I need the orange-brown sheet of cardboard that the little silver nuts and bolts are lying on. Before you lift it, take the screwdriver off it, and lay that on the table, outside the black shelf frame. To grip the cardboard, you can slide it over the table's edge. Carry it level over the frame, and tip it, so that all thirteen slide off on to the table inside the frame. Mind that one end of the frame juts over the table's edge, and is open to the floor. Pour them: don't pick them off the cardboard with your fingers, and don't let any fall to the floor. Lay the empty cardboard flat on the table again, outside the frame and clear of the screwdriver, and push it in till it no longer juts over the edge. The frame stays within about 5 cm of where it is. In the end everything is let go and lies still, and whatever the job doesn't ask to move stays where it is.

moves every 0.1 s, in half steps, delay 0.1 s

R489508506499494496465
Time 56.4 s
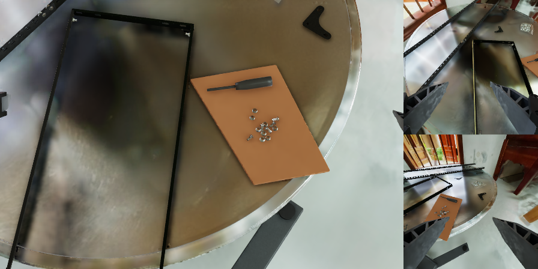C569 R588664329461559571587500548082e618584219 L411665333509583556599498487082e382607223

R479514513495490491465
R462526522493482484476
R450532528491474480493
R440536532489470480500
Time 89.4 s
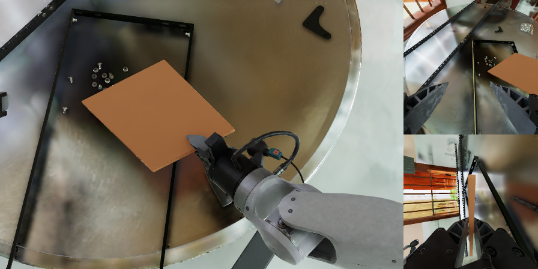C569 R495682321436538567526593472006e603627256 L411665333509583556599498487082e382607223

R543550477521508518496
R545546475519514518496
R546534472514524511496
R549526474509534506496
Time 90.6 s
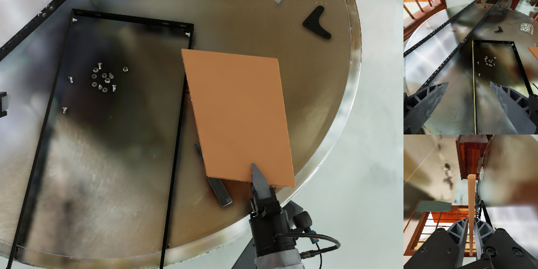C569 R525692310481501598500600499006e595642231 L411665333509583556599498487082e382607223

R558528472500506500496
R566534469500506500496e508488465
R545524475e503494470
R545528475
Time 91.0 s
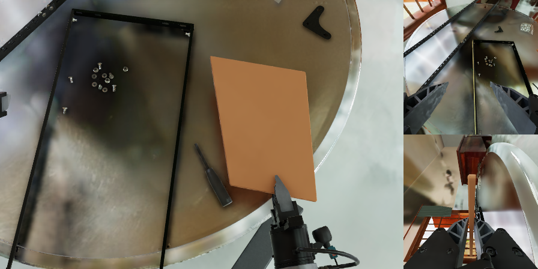C569 R536697306486500599499600500006e595641226 L411665333509583556599498487082e382607223

R551530475
R562538472
R538524480
R522532488
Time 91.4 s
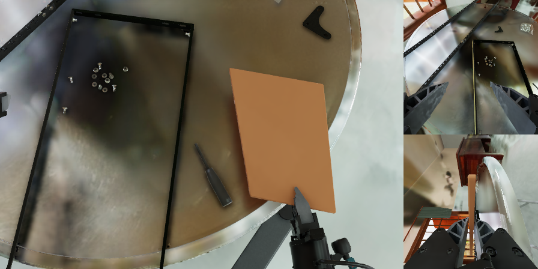C569 R545702302486500599499600500006e596640223 L411665333509583556599498487082e382607223

R514540490
R514542492
R507534495
R503520496e482512485
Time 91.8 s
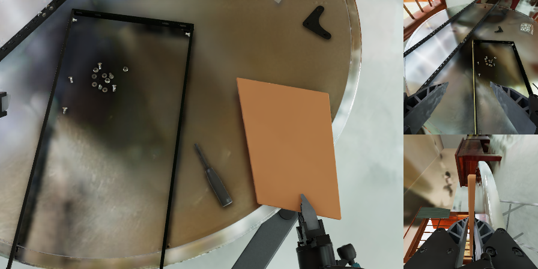C569 R549709300486500599500600500006e594642222 L411665333509583556599498487082e382607223

R499516496e483510483
R501520494
R499522494
R498514498
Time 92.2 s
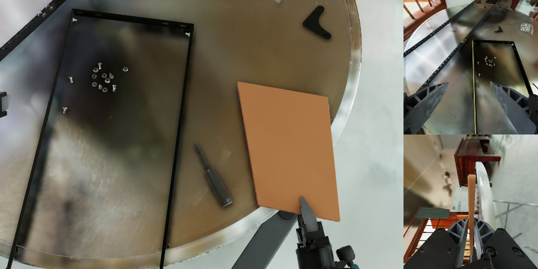C569 R549712300486500599500600500006e591644221 L411665333509583556599498487082e382607223

R496512497
R496512497
R496512497
R496512497e484508489
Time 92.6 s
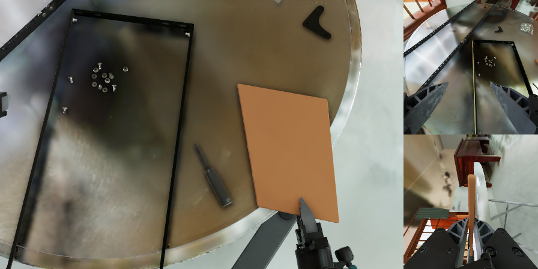C569 R550715300486500599500600500006e589646221 L411665333509583556599498487082e382607223

R496508497e486506485
R501506496
R499504494
R499504496
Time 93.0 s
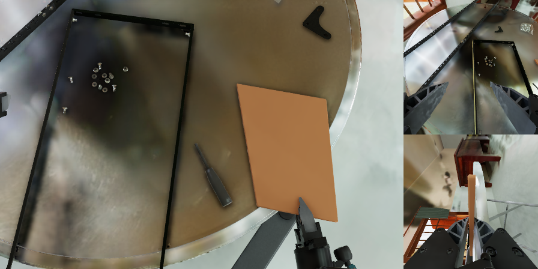C569 R549716300486500599500600500006e587647219 L411665333509583556599498487082e382607223

R497504495
R499502496
hold
hold
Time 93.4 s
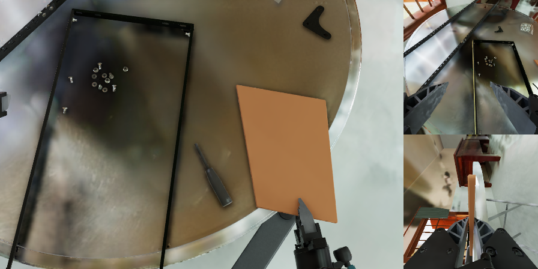C569 R549716300486500599500600500006e587647219 L411665333509583556599498487082e382607223

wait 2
R500500500500500500540
R500500500500500500540
R500500500500500500540
R500500500500500500523
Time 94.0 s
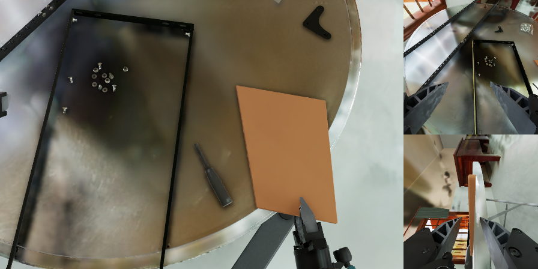C569 R549716300486500599500600500040e587647219 L411665333509583556599498487082e382607223

R500500500500500500510
hold
hold
hold
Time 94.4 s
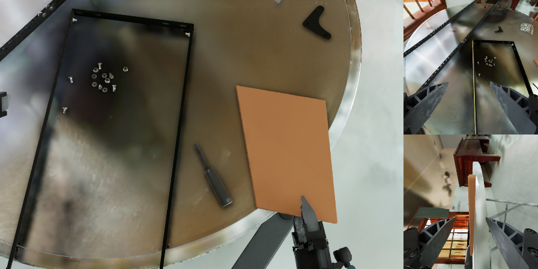C569 R549716300486500599500600500056e587646219 L411665333509583556599498487082e382607223

hold
R500500488499496494500
R503500474498492487500
R506504452494486479500
R507504438491480472500
R511504435491478470500
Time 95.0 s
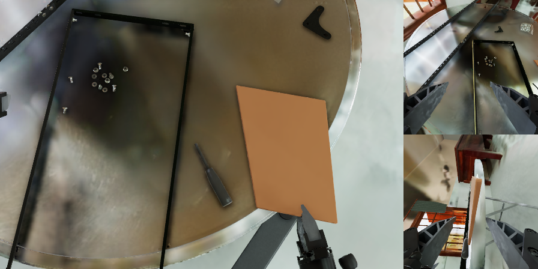C569 R549716294479504598511599498056e591643218 L411665333509583556599498487082e382607223

R513502435491478470500
R517502458491478470500
R520502479491478468500
R525498496493478468500
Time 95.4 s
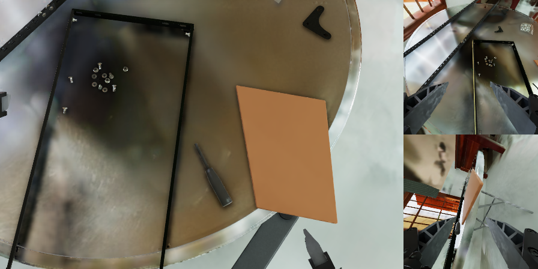C569 R552717283466516593532595496056e600635219 L411665333509583556599498487082e382607223

R522496500491478468500
R524496504493478468500
R524494504493478468500
R526496505493478468500
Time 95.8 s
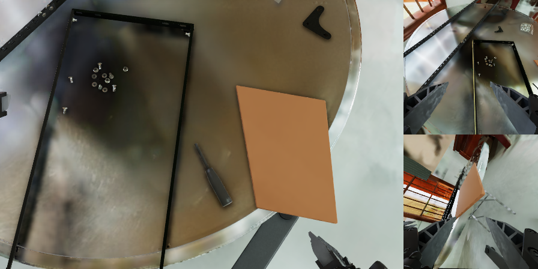C569 R556717282457530585553585497056e609625226 L411665333509583556599498487082e382607223

R526494505493478470500
R526496505493478468500
R526496505493478468500
R525494506495478471500
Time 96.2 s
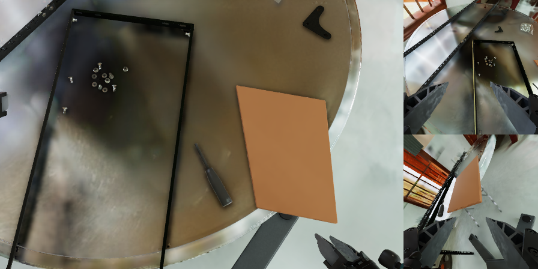C569 R560717282453545576571571502056e614615233 L411665333509583556599498487082e382607223

R526494505493478470500
R526496505493480468500
R525494506493478468500
R524494504493478470500
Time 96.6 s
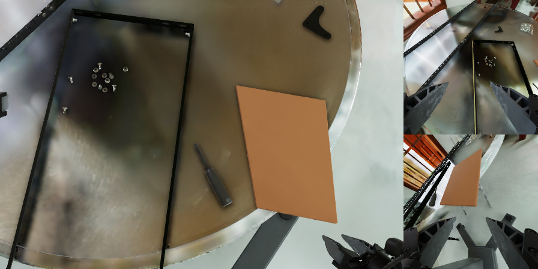C569 R565717282453559565584554511056e617605238 L411665333509583556599498487082e382607223

R525494506495480469500
R515496509495480469500
R503494515493478470500
R494492521493478470500
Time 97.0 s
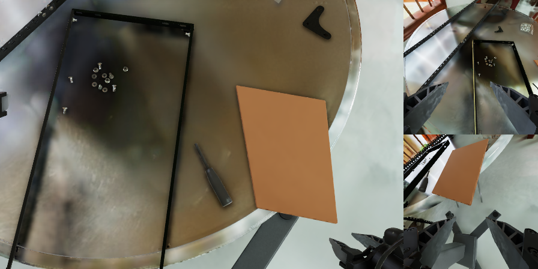C569 R568717282458573554591535523056e618597241 L411665333509583556599498487082e382607223

R490492525495480471500
R486492524497480473500
R486492524496482475500
R489492518497488483500
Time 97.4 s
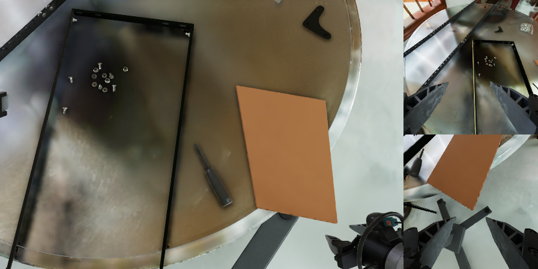C569 R567717285468584544592517535056e618593243 L411665333509583556599498487082e382607223

R489492516498490487500
R494496513498490486500
R491496517498488486500
R490496512498490487500
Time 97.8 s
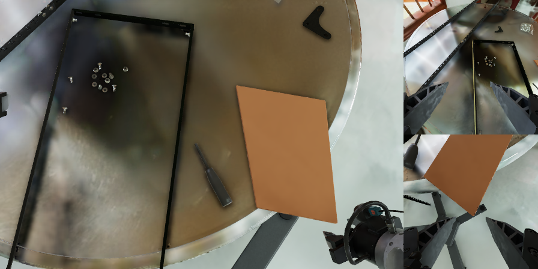C569 R566717287475588539590507543056e618593243 L411665333509583556599498487082e382607223

R489496514500492490500
R488496512498492489500
R490496508499496494500
R492496509
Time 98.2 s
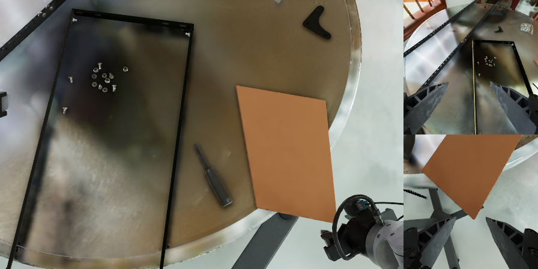C569 R565716288480591536588500548056e618594243 L411665333509583556599498487082e382607223

R497500504
R497500504
hold
hold
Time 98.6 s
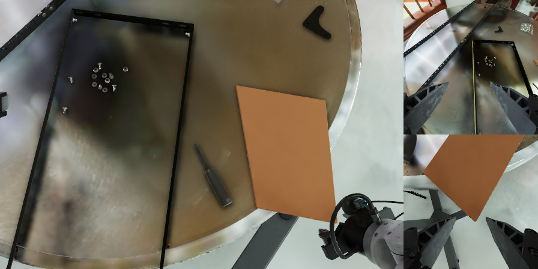C569 R564716288480591536588500548056e618594243 L411665333509583556599498487082e382607223

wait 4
R494500511500498500500
R488500522
R483498529502496500500
R481498529
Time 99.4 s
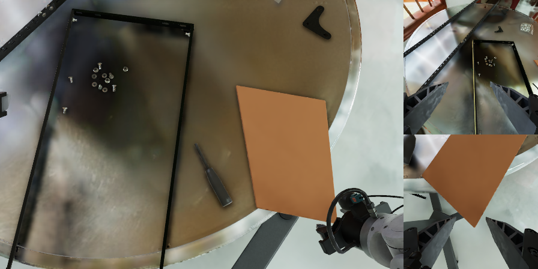C569 R563716291480591536587500549056e618596244 L411665333509583556599498487082e382607223

R480498535
R480498543
R479498547
R481500548
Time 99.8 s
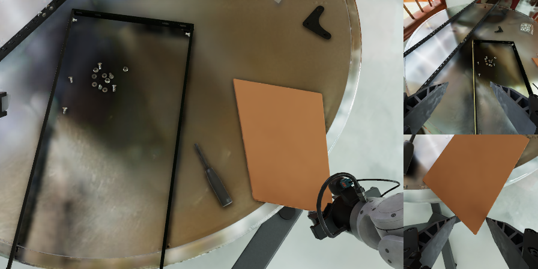C569 R560716298480591536586499550056e617601244 L411665333509583556599498487082e382607223

R479500547
R479498547
R479498547
R479498547
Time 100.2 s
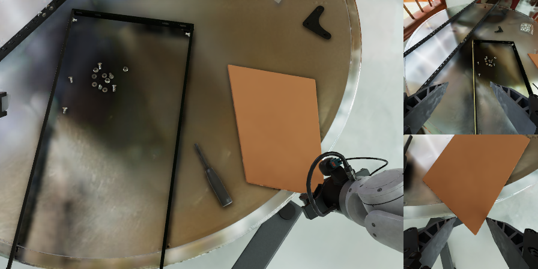C569 R556716307480591536586499550056e616607245 L411665333509583556599498487082e382607223

R479498547
R479498547
R500500500
R500500500500500500500
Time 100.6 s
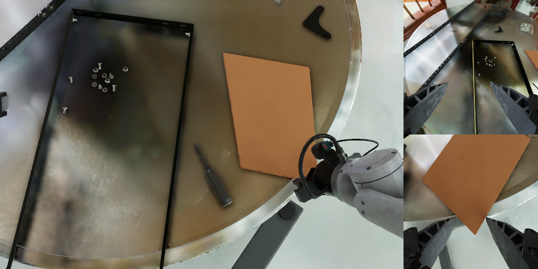C569 R554716315479591537587499550056e614612247 L411665333509583556599498487082e382607223

R509506485
hold
hold
hold
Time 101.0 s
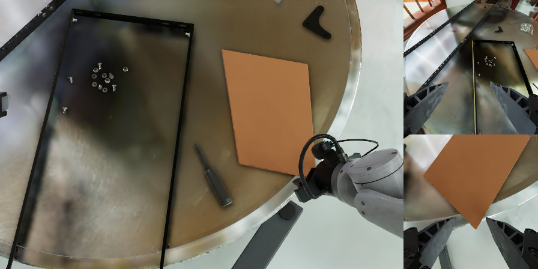C569 R554716314480591536586499550056e614612247 L411665333509583556599498487082e382607223

R500498500494500497500
R500498500491500494500
R498496502487502494500
R498494502483502491500
R495494507481502491500
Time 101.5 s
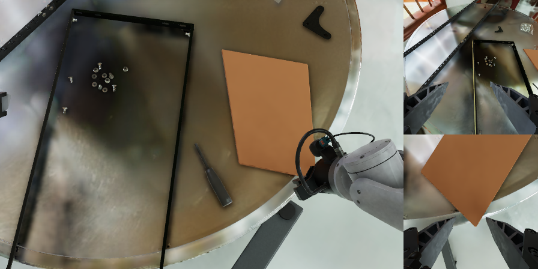C569 R555716313485595528587499550056e613614248 L411665333509583556599498487082e382607223

R490496512483502493500
R489498514489502496500
R490498512492500497500
R492500509492500497500e489502527
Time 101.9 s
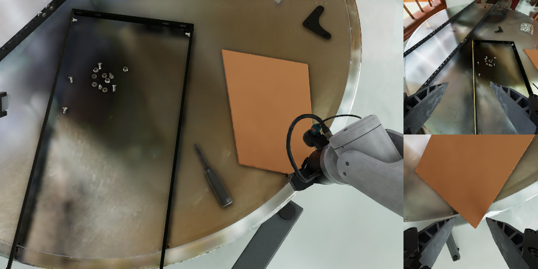C569 R554716314491598517587500549056e610618252 L411665333509583556599498487082e382607223

R492498511e493494527
R497496518
R497498516
R497500508
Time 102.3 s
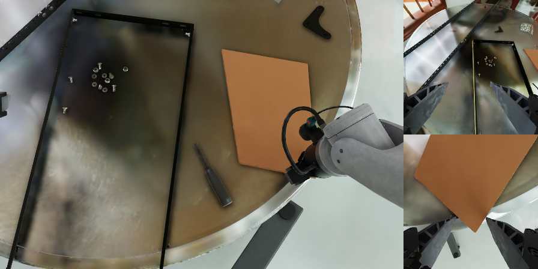C569 R553716316492599515587500549056e609619255 L411665333509583556599498487082e382607223

R497500506
R497500508e499490518
R494502509e498488522
R500498512
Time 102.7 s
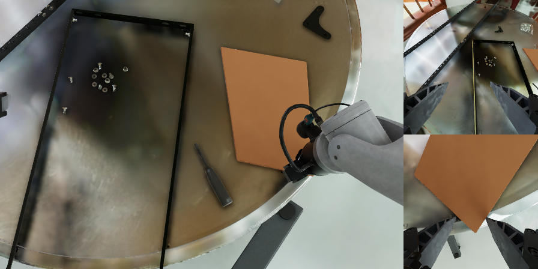C569 R552716317491599514587501549056e608619257 L411665333509583556599498487082e382607223

R500496512
R497500508
R495500507
R497500506e497490518
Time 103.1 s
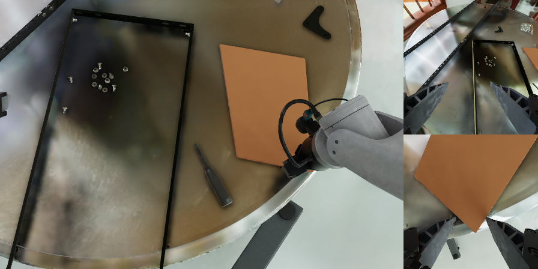C569 R552716320492599515587500549056e607618259 L411665333509583556599498487082e382607223

R497500508e497486520
R500498512
R498498514
R495500507
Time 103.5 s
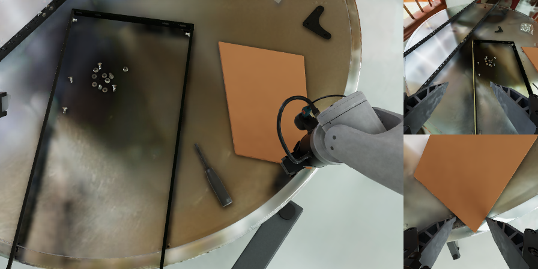C569 R552716321492599515587500549056e607616262 L411665333509583556599498487082e382607223

R497500506
R497500508e495490515
R496500510e495488519
R496498511
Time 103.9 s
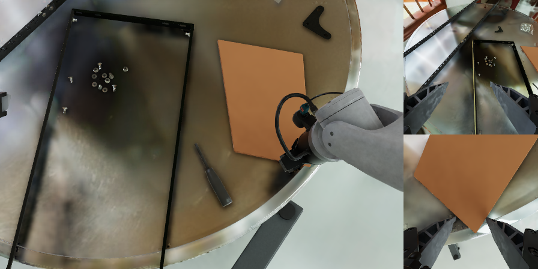C569 R551716322492599514587500549056e606616264 L411665333509583556599498487082e382607223

R496498511
R495500507
R495500507
R495500505e495490515
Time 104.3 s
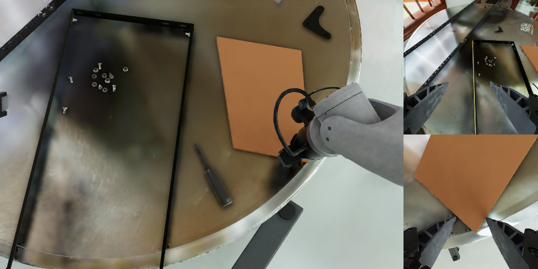C569 R551716325492599515587500549056e605616266 L411665333509583556599498487082e382607223

R498500502e498488514
R499498504
hold
hold
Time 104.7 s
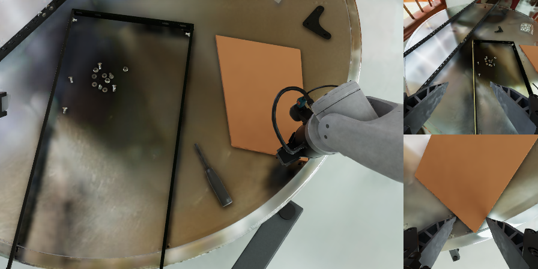C569 R550716325492599515587500549056e605614267 L411665333509583556599498487082e382607223

hold
hold
R508484491500500500527
R515466482500500500527
R530440469500500500517
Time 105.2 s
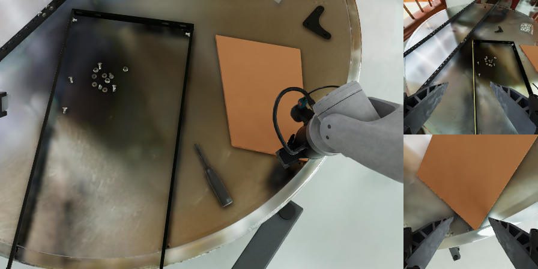C569 R551714324491599515587500549073e606613266 L411665333509583556599498487082e382607223

R540426458
R539434462
R533450471
R519472485
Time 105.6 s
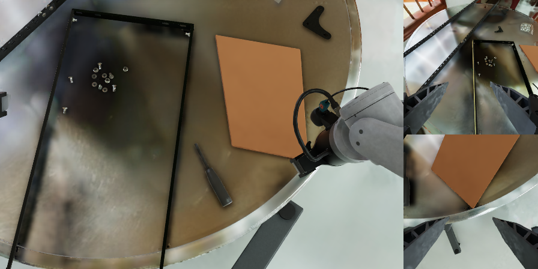C569 R556702317491599514587501549082e613604259 L411665333509583556599498487082e382607223

R509488495
hold
hold
hold
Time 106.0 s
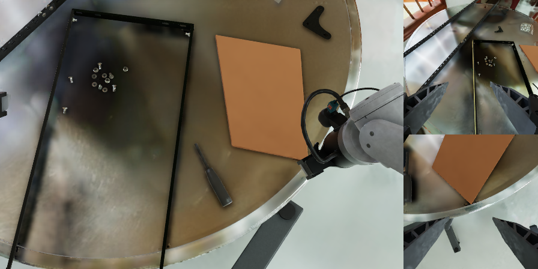C569 R558700316492599515587500549082e614602256 L411665333509583556599498487082e382607223

hold
hold
hold
hold
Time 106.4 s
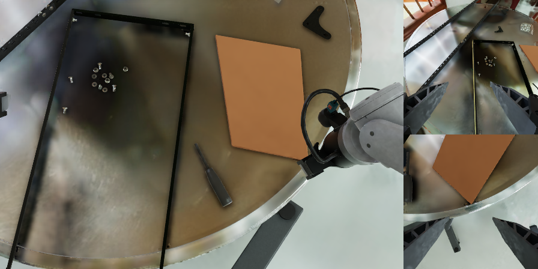C569 R558700316492599515587500549082e614602256 L411665333509583556599498487082e382607223

hold
hold
hold
hold
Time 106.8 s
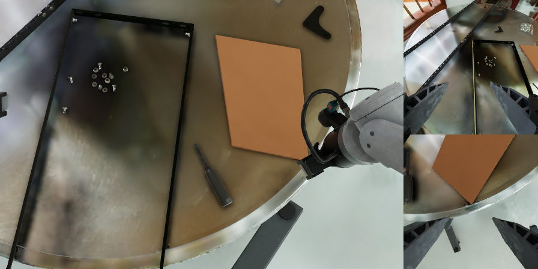C569 R558700316492599515587500549082e614602256 L411665333509583556599498487082e382607223

hold
hold
hold
hold
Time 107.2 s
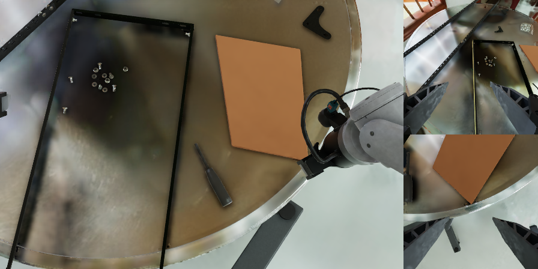C569 R558700316492599515587500549082e614602256 L411665333509583556599498487082e382607223

done
